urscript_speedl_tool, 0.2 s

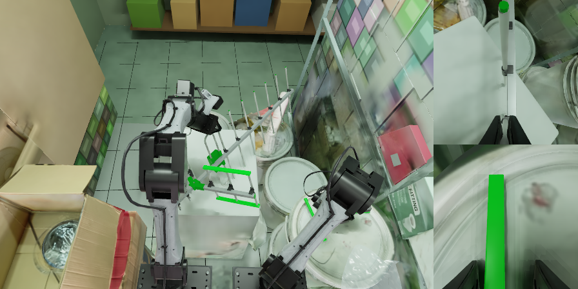R 506 969 327, 73 68 1, 4 -2 -100, 40. L 12 758 561, 63 74 26, 71 -39 -59, 7. Camera 1839, 1 84 54, 100 -1 0

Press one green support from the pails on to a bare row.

speedl(in_tool([0.000, 0.000, 0.000, 0.00, 0.00, 0.00]), a=5) # right
rq_move(255) # right
speedl(in_tool([0.000, 0.000, 0.000, 0.00, 0.00, 0.00]), a=5) # left
rq_move(255) # left
